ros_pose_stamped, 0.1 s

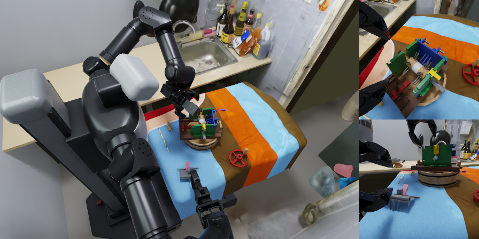R 239 -213 117, 9 93 -35, -6 -35 -94, 50. L 379 82 209, 50 10 -86, -80 -31 -51, 92. Camera 32 -555 1146, 23 53 -82, 92 -40 0
right_pose: {position: {x: 0.2391, y: -0.2129, z: 0.1171}, orientation: {x: -0.821, y: 0.049, z: -0.018, w: 0.569}}
right_gripper: {position: 0.0496}
left_pose: {position: {x: 0.3791, y: 0.0825, z: 0.2086}, orientation: {x: -0.788, y: 0.555, z: -0.184, w: 0.191}}
left_gripper: {position: 0.0924}

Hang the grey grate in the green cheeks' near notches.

right_pose: {position: {x: 0.2156, y: -0.2339, z: 0.0855}, orientation: {x: -0.834, y: 0.056, z: 0.015, w: 0.549}}
left_pose: {position: {x: 0.3791, y: 0.0823, z: 0.2088}, orientation: {x: -0.788, y: 0.555, z: -0.185, w: 0.191}}
left_gripper: {position: 0.0922}
